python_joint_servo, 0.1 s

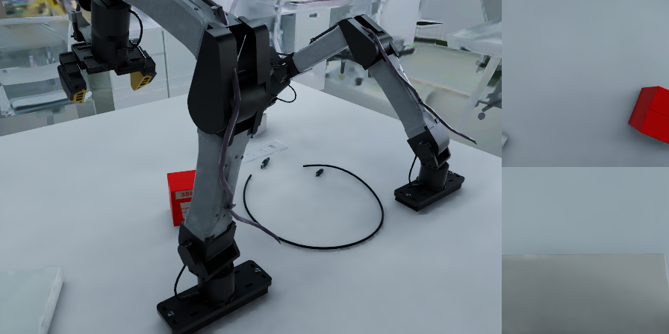R joints 12 132 98 -12 -6 -8, 580 -166 60, 64 25 -73, 37 -93 1, 93. L joints 14 77 99 -84 7 11, 273 354 326, 48 -1 -87, 2 -100 2, 94. Camera -492 598 589, 71 -52 -48, -59 -81 0
right.servo_j([0.209, 2.312, 1.705, -0.213, -0.102, -0.136])
right.gripper.move(0.093)
left.servo_j([0.239, 1.338, 1.723, -1.470, 0.130, 0.184])
left.gripper.move(0.094)

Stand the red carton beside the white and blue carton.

right.servo_j([0.210, 2.172, 1.641, -0.214, -0.103, -0.136])
right.gripper.move(0.094)
